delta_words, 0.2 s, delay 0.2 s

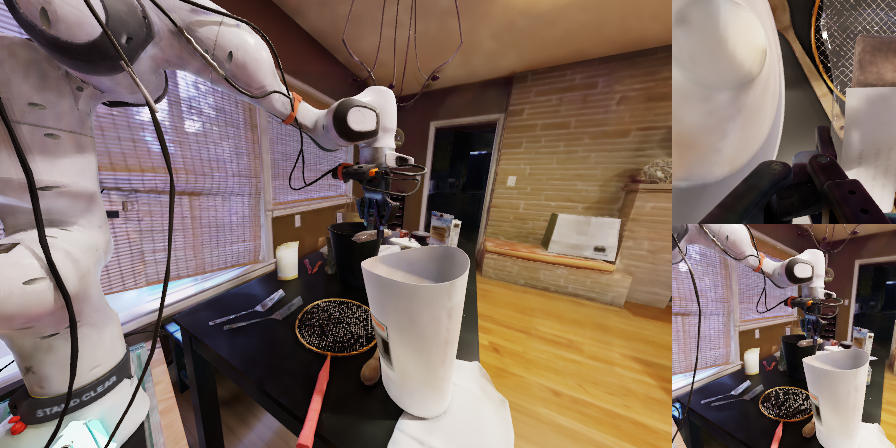R 108 148 562, 3 100 1, -56 1 83, 37. Camera 510, 0 21 98, 100 -1 0

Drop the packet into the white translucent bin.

R right 44 up 11 near 61 cw 1 tipleft 1 close 37
